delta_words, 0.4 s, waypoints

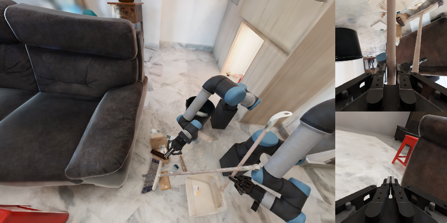R 66 800 364, -69 27 -67, -72 -29 63, 1. L 451 798 242, -64 32 69, -76 -17 -63, 17. Camera 1177, 6 74 67, 100 -8 0

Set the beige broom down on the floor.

R right 114 down 139 near 4 tipaway 10 ccw 5 tipleft 17 close 1 L right 0 close 17
